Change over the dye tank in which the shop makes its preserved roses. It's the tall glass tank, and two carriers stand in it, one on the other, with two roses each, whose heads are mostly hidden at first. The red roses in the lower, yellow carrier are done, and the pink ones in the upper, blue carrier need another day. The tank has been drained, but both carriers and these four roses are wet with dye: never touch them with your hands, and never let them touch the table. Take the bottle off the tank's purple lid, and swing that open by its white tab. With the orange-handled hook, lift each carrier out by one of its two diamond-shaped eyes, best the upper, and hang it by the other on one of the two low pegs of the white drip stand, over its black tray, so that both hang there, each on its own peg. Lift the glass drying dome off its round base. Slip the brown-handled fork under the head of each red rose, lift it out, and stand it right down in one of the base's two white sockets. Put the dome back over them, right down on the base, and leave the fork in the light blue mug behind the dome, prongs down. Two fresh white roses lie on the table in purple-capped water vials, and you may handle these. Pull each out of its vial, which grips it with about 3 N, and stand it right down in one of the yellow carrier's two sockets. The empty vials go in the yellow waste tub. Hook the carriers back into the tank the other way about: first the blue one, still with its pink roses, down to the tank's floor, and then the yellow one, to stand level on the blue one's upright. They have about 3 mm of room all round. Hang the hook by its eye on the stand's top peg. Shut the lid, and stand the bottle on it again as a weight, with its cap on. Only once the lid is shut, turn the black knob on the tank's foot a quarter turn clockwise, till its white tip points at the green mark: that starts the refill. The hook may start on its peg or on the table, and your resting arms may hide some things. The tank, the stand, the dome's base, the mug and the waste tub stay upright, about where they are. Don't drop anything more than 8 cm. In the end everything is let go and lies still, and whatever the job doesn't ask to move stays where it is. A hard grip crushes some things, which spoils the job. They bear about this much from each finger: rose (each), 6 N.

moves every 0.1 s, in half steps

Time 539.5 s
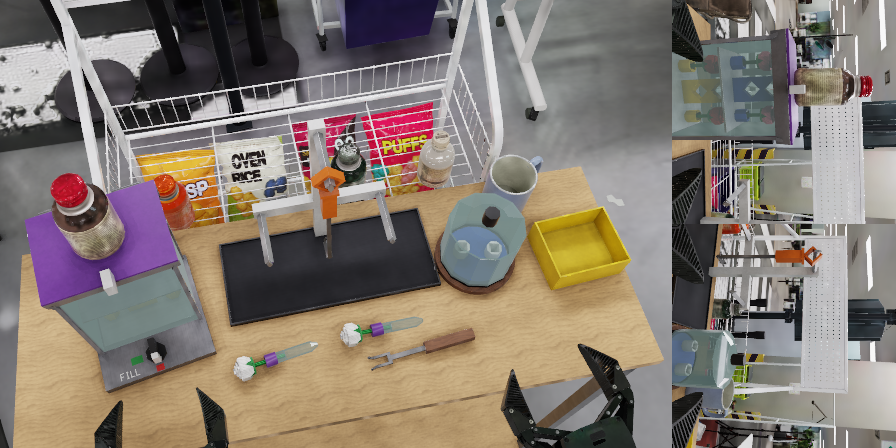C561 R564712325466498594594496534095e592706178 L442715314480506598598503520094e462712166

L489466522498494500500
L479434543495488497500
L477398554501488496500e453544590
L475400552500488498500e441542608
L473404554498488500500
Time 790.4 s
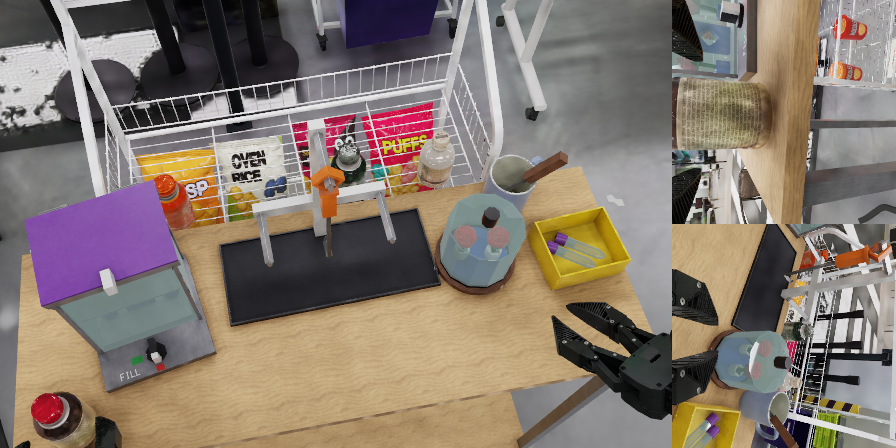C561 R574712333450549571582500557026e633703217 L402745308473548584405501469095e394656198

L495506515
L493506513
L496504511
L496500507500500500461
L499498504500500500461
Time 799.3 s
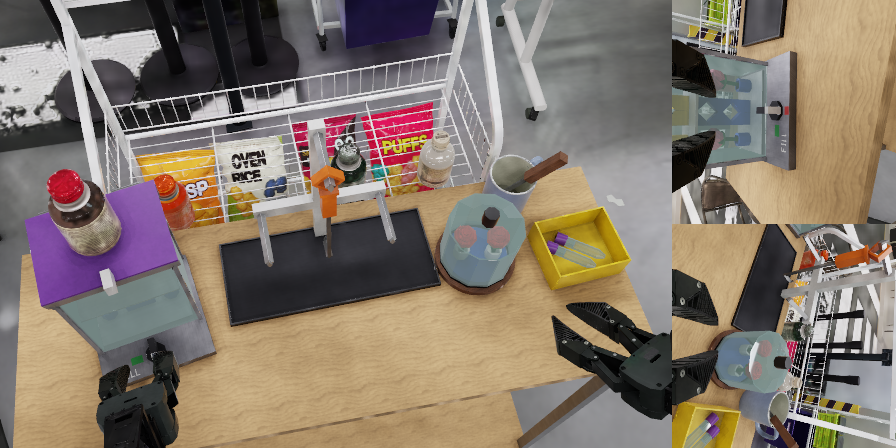C561 R574712333450549571582500557026e633703217 L432729322475568569406501465035e395663213

L498546512494498499500
L498538508494498499500
L500538510
L500538508496500499500
L499532506
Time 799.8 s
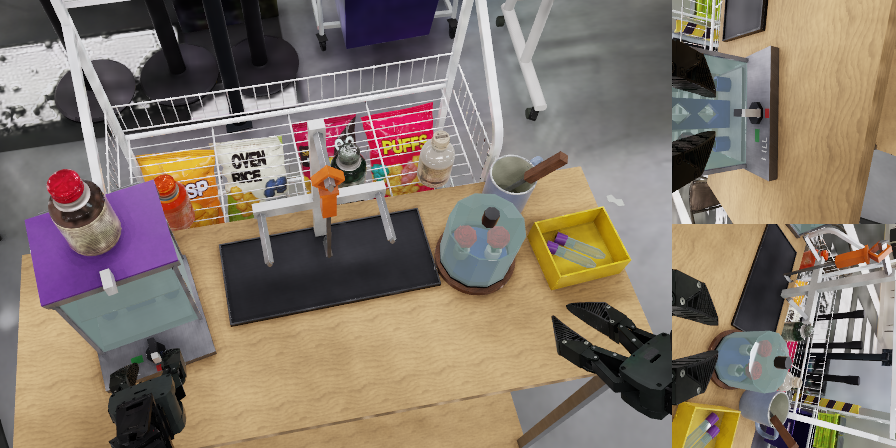C561 R574712333450549571582500557026e633703217 L432737326475570567407501464035e396668218

L499524506496500499500
L500522502
L500518502
L499516504
L500518502496498499500
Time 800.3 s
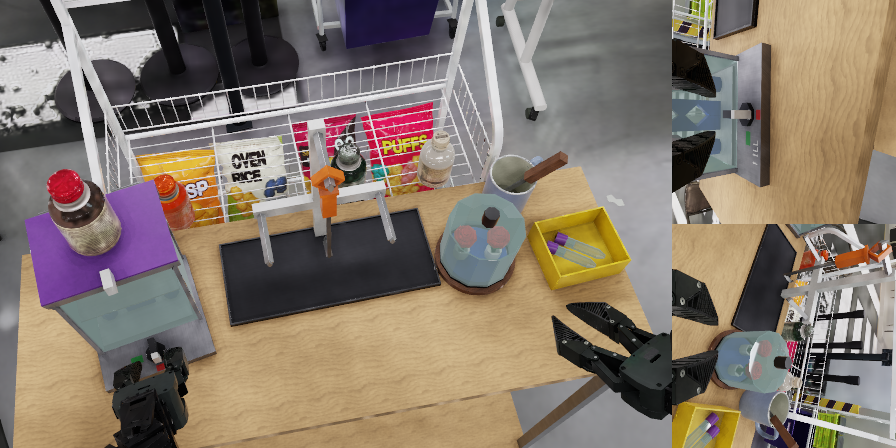C561 R574712333450549571582500557026e633703217 L432742327475571566407500464035e397670220

L500518502
L500512500
L500506498
hold
hold
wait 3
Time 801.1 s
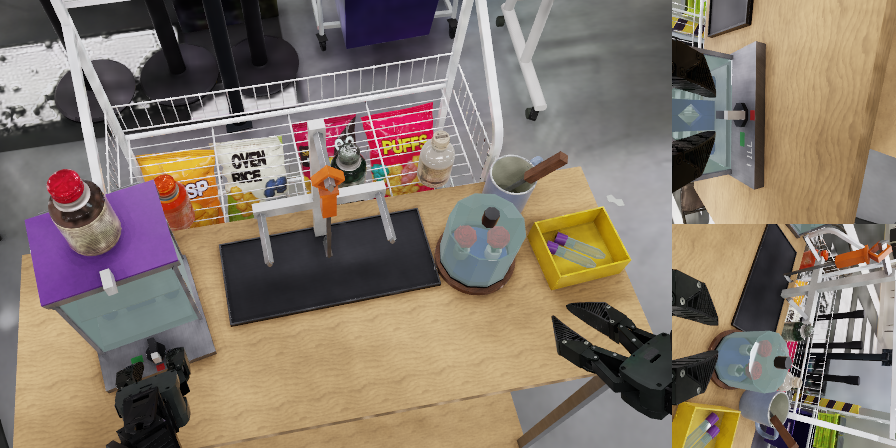C561 R574712333450549571582500557026e633703217 L432743327475572565407500464035e398672221

hold
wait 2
L496512511
L492524521
L488526520
L492516511
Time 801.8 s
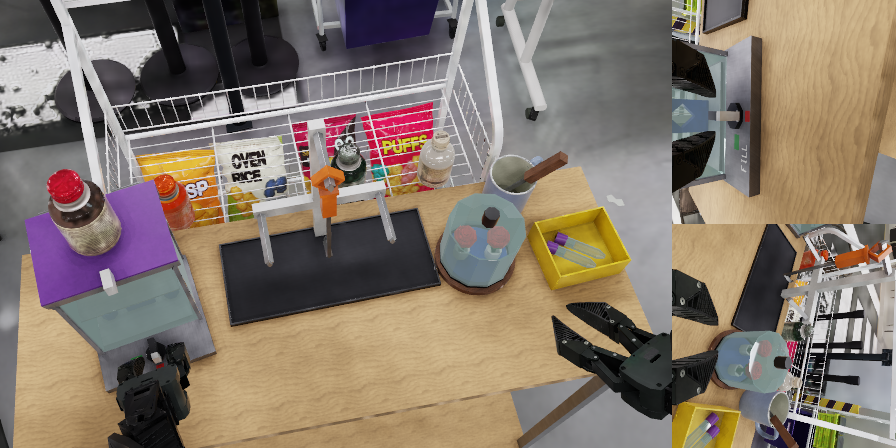C561 R574712333450549571582500557026e633703217 L431747331475572565407500464035e399673223

L494512509
L494514511
L494514511
L494512509498502500500
L496512509
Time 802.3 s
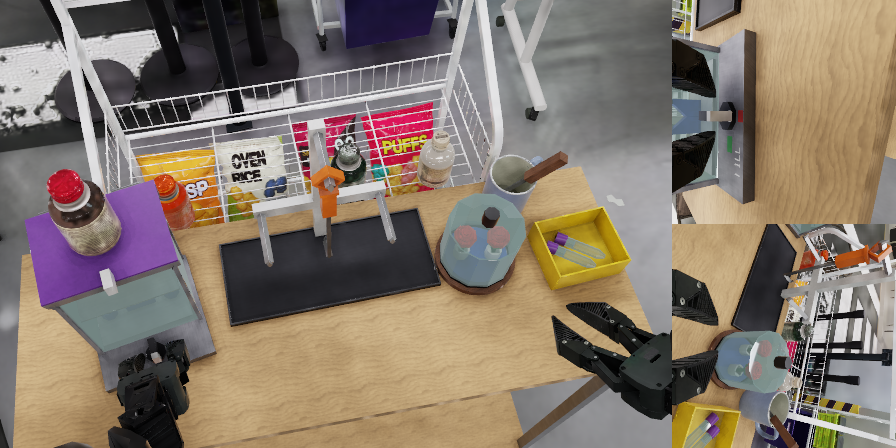C561 R574712333450549571582500557026e633703217 L430750333476572565407500464035e399675225

L492510511
L496506511
L496502507502500500472
L497498504502500500472
L498500500500500500479
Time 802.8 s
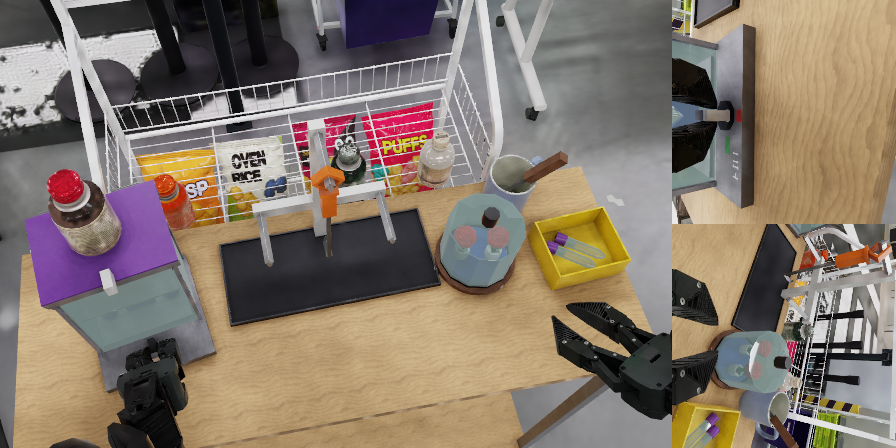C561 R574712333450549571582500557026e633703217 L429751334476572565407500465011e400675225

L498500500500500500494
hold
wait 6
L500500500497514504500
L500500500496530509500
L500500500495536513500
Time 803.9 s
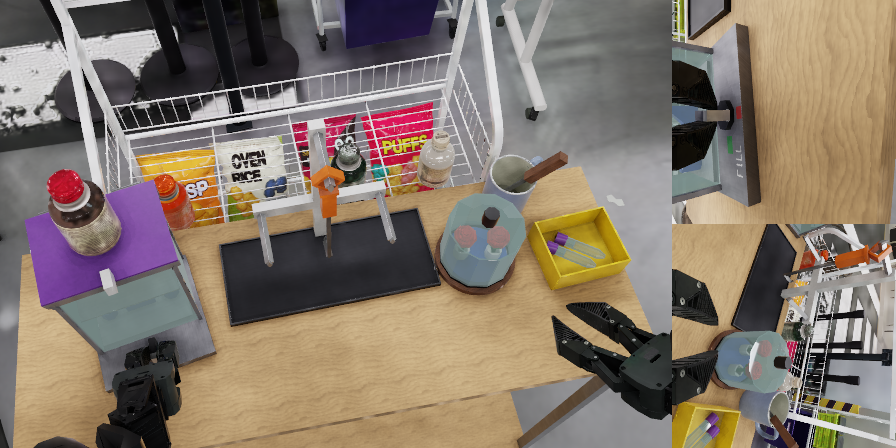C561 R574712333450549571582500557026e633703217 L429752334482572567402496478010e399673224

L498500500495536513500
L498498500495534513500
L498498500495534513500
L498498500495534513490
L498498500495534513490
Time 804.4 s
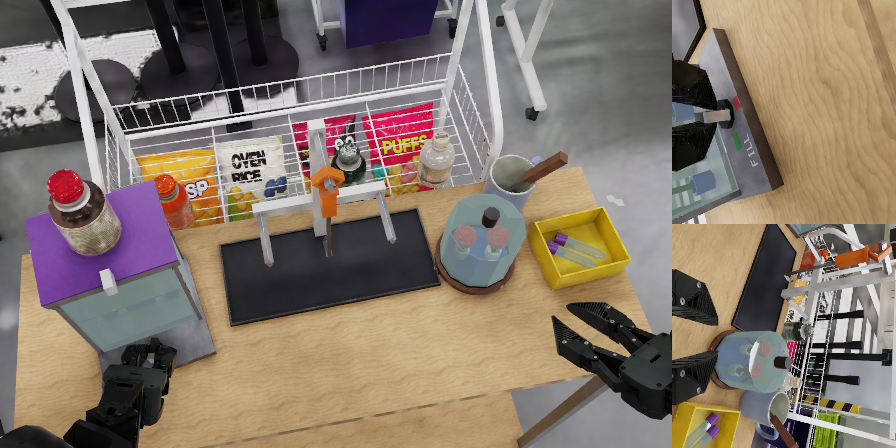C561 R574712333450549571582500557026e633703217 L430752334496574568402484511011e397669223

L498498500495534515490
L496498499495534515490
L496496501497534516490
L496496501497534516490
L496496501496534518490
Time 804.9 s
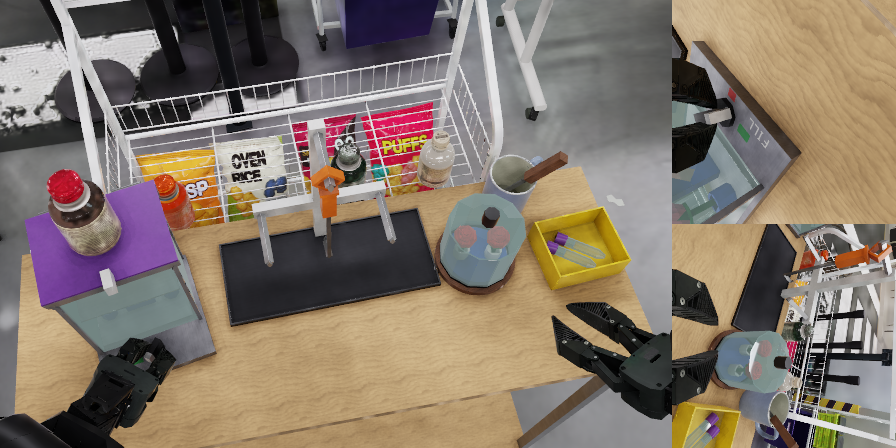C561 R574712333450549571582500557026e633703217 L430752334508576564414473543014e397666224

L496496501496532518490
L496496501498532520490
L496496501500532520490
L496496501500532520490
L496498501500532520490
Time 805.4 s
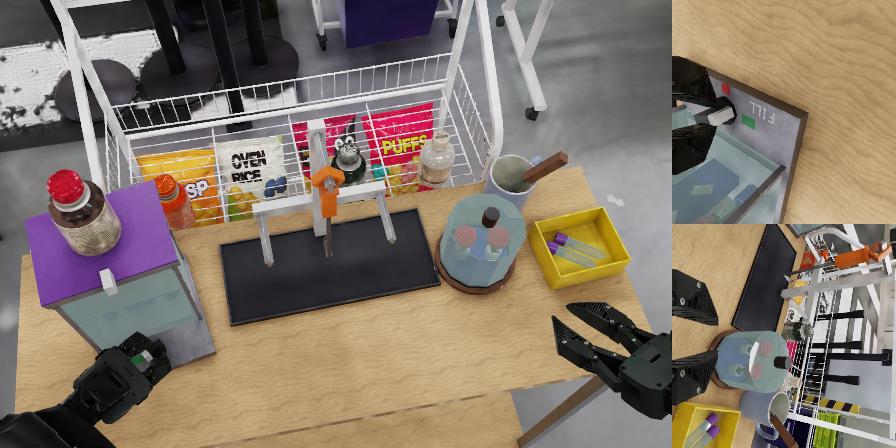C561 R574712333450549571582500557026e633703217 L431751334514579559437461567016e396664224

L495496503502530521490
L495496503504530521490
L493496503504532519490
L493496503505532517490
L493496505505532515490
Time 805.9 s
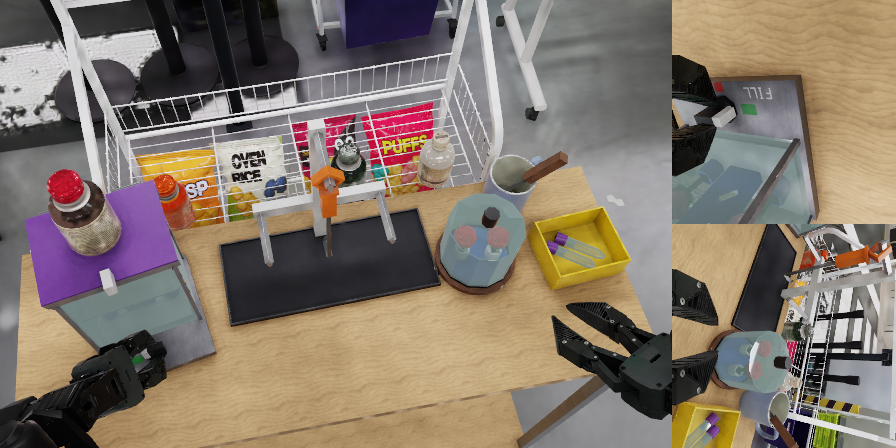C561 R574712333450549571582500557026e633703217 L431751333518581556467451581017e396663223

L495496505503534513490
L495498505503520507490
L493498505
L493498505
L495498505
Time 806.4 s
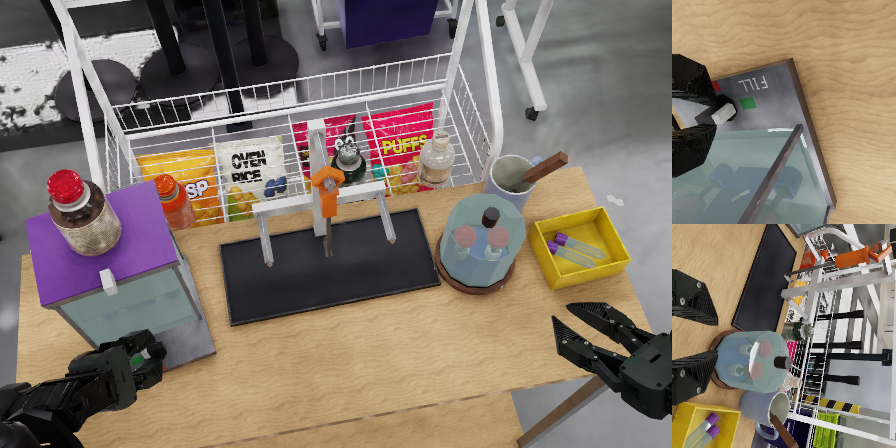C561 R574712333450549571582500557026e633703217 L431751333522581555479449584019e396663223

L495498505
L493498505
L493498505
L495498505
L495498505502498502514
L495498505502498502509
L495498505502500502507
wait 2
